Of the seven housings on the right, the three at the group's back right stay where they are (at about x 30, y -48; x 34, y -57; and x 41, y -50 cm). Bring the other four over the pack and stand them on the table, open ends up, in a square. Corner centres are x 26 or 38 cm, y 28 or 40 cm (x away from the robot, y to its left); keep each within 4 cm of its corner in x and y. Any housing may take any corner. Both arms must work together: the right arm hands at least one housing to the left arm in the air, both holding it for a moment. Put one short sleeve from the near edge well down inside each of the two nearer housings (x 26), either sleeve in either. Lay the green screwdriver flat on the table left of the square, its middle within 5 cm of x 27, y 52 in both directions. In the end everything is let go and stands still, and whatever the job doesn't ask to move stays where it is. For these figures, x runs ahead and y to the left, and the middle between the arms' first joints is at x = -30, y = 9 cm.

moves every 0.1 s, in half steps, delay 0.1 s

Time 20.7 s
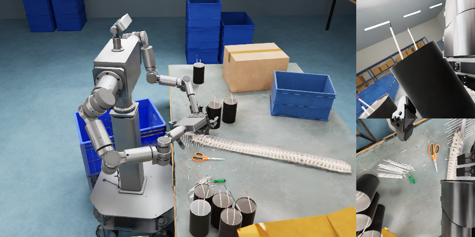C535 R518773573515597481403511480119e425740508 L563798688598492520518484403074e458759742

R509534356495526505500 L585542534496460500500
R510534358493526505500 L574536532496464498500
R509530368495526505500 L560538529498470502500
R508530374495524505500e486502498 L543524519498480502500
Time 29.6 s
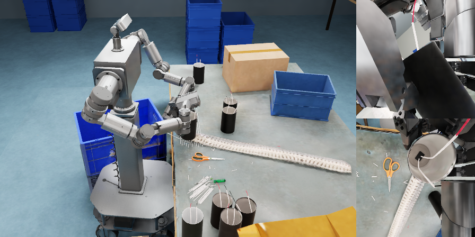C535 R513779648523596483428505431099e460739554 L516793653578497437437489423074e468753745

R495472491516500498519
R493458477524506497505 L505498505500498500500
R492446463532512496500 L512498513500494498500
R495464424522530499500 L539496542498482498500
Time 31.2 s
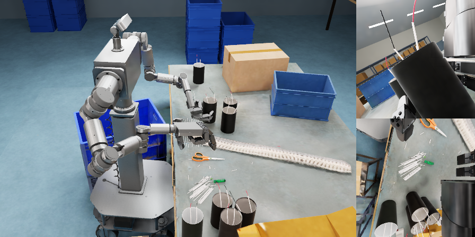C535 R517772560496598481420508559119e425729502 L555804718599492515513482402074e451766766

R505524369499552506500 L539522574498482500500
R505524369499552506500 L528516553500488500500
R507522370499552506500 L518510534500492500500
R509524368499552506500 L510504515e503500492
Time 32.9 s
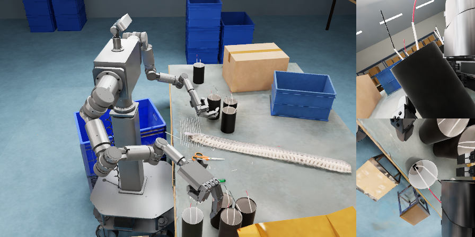C535 R520784495473596491487506599119e424728502 L562808731596492525523482404074e453766766

R472500485500446500500 L498522500
R465500478498442500500 L498518502500498500514
R467496474496446500500 L500512502500498500508
R473502477496472502500 L500506502
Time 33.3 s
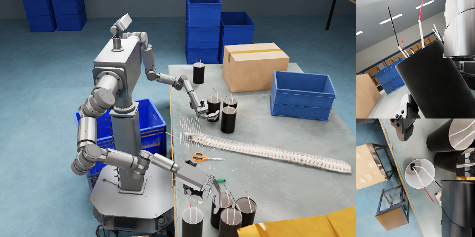C535 R515784494481597482446505584119e408719495 L562811731596491526524482405085e453766766

R497486490493478495500 L498502502498500502521
R496494500500474498500 L498502502498500502522
R479512474495486507500 L500500502500500500507
R490502487494484501500 L500500502
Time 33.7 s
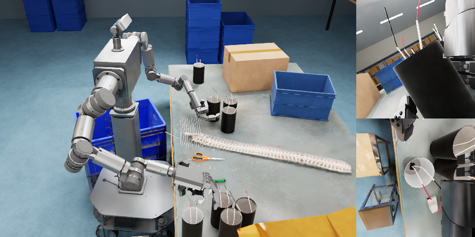C535 R512785492482596478435505576119e403713494 L562812731596492526524481405104e453766765

R496496504500476496500
R485500478496480502500
R486512465494480503500 L490494499500500500517
R495516470496476498500 L480488498500500500516
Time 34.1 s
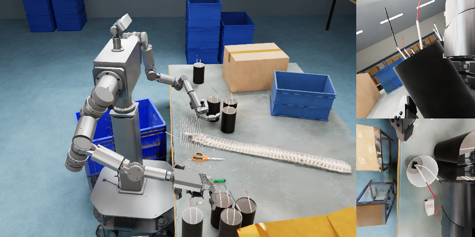C535 R510786491486596476424505564119e404710493 L561811731596492526524481405116e451766766

R497532478498488500500 L463480494
R504542479 L450472490
R504546483502500500495 L442468489
R505544487502500502495 L438466487
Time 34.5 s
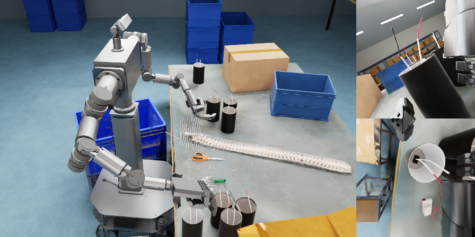C535 R510794486489596474420507560116e408712493 L552805729596492526524481405121e443768767

R507528491500500502481 L457478491
R510514497500500500482 L473486493
R508504501500500500468 L488494497
R504500502500498500473
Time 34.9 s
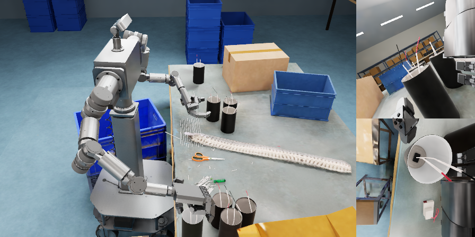C535 R512798485488596475420506560078e412714494 L545801727596492525523481405121e435770768

R502498502500498500480
R500498500500500500484
R500486502500500500490
R500478504
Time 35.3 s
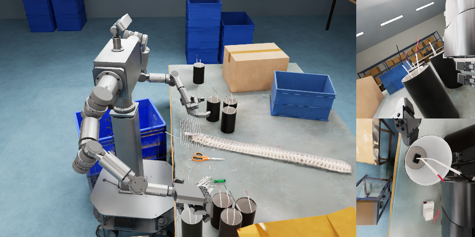C535 R511798485487596475420504559064e412714494 L545801727596492525524482405121e435770768

R502480504
R502484502
R500492502500500500506
hold
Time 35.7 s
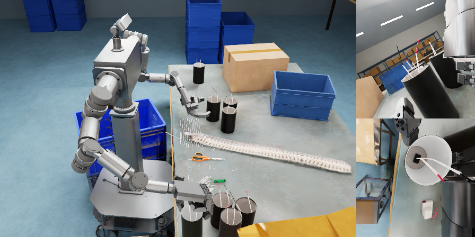C535 R512795486487596475420505559064e410712494 L545801727596492525524482405121e435770768

hold
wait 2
R499494512 L492494487500506500500
R501490524 L483486474502512500500
R502480548 L461472442502526500508
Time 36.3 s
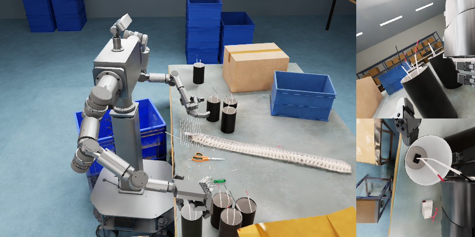C535 R512794488487596474420505559064e409712493 L543800725597492522520482404121e436769768

R500472568500496500500 L446460418504536502508
R500476589500488500500 L441460410504540502509
R502480602500480498500 L439460408504542500506
R500482621502472500500 L434476401504544500500
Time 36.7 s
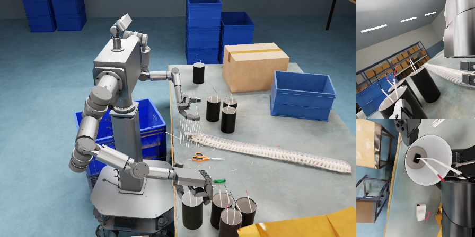C535 R512788506490596473415506552064e408711493 L530792706599493492491484402135e440768770

R501484631500466500500 L431490393504546500500
R504482636500464498500 L433498395504546502500
R502482639500464500500 L436502397504544502500
R502484637500464500500 L434506399504544502500
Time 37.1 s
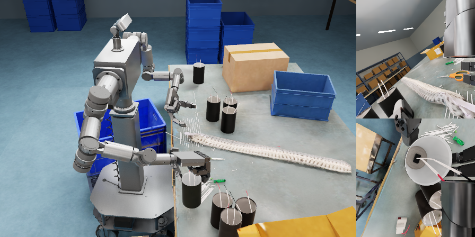C535 R512785535496596472404505529064e413711494 L515792683591495458458488410135e448766766

R504482636500462498500 L434506399502544502500
R503484633500464498500 L455502429502530502500
R503486627501468494500 L475500459502518500500
R500494570502484498500 L490500479500508500500
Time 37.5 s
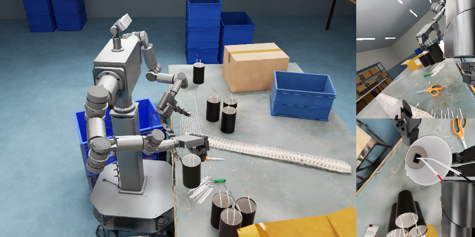C535 R512783563506596473400507504064e423712495 L505793667578496438438489423136e455763758

R500500516 L497500494
hold
hold
hold
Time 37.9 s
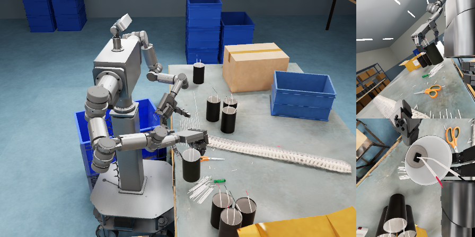C535 R512782566506596473400507502063e426715497 L505793667578497437437489423135e456763757

R501494512502506500500
R503490522504514500500
R505484540506526501500
R507480558510536503500
R500482585510530501500e508646572
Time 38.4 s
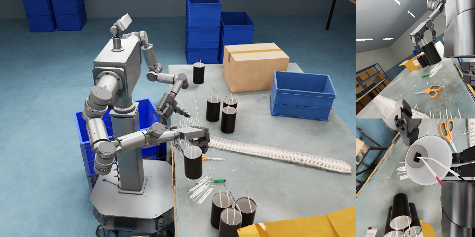C535 R515778572502597475403507522063e425728504 L505793667578497437437489423135e456763757

R497486599504522500500e492698640
R489498616500502502500
R483510627498488504500
R486510622494480503500
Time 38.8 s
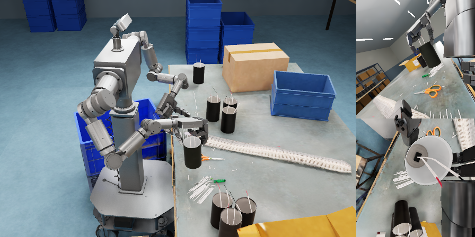C535 R515777593503595469404511525064e426756528 L505793667578497437437489423136e456763757

R487506628496478502500e500542641
R492506604492472501500e513518591
R493502593500466504500
R500502572498458502500
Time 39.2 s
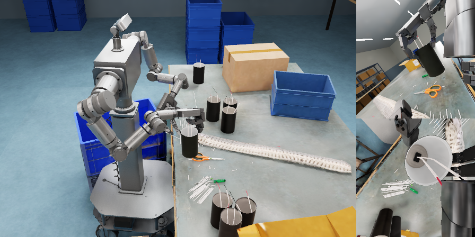C535 R512779617508594468400509503063e430762548 L505793667578497437437489423136e456763757

R505500564500456502500
R503502560500456504500
R505502558500456504500
R507500562502454504500
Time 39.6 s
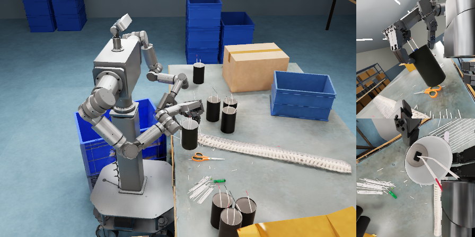C535 R513779630517594472405508469063e444754546 L505793667578497437437489423136e456763757

R506500568502452504500
R504502566503454506500
R501500562503458506500
R502496548502470504500
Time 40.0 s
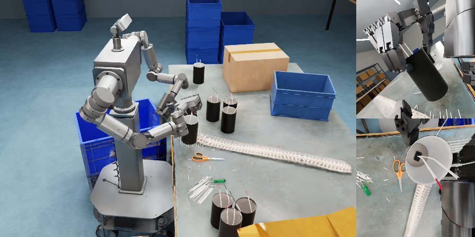C535 R514780644523595480422506438063e453748556 L505793667578497437437489423136e456763757

R501500530500482504500
R500498516500492500500
R500500504
hold
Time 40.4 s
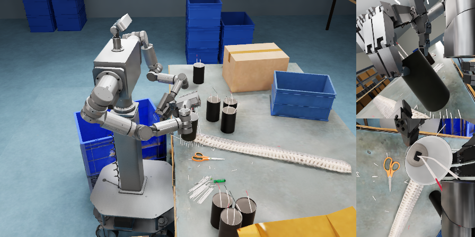C535 R514779648524596483427506432063e457744562 L505793667578497437437489423136e457763757

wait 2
L505500493
L511500487
L523498473
L532498464
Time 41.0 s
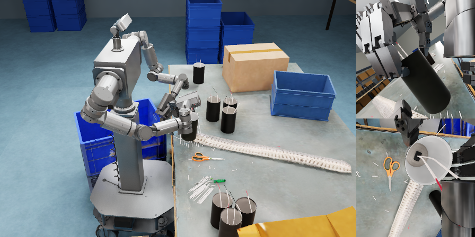C535 R514779648524596482427506432063e457744562 L507793664578497437437489423136e459761754

L537496457
L539496453
L532496462500500498492
L525496469500500498492
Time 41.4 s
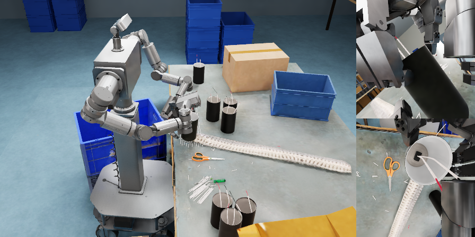C535 R514779648524596482427506432063e457744562 L515793655577496437437489423131e465756747

L514498478500500500478
L503498490500500500480
L499500494500500500467
L500500496500500500472
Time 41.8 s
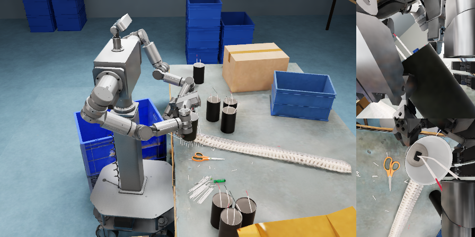C535 R514779648524596482427505432063e457744562 L517793652578497437437489423095e468753744

L500500498500502500474
L500500498500502500482
L498500498500500500488
L500500500500500500492
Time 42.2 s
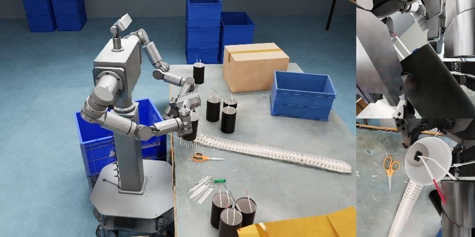C535 R514779648524596483427506432062e457744562 L517793652578497437437489423076e468753744

L500500500500500500493
L500500500500500500493
R500500500500500500514
R500500498500500500509
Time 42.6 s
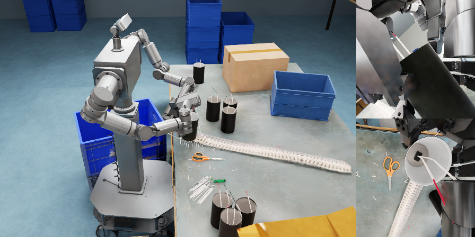C535 R514779648523596483427505432069e457744562 L517793652577497437437489423076e468753744

R500498498500500500531
R500498496500500500528
R497486492508500499535
R495474491516500498526
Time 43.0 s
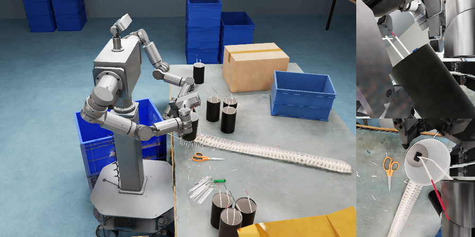C535 R514777648524596485427508432117e456745561 L517793652577497437437490423075e468753744

R496460484526504499508 L502498504500498500490
R497452476532508500500 L505498505
R513474460530526503500 L523498527498484498494
R532500446527542509500 L542496548496470498495
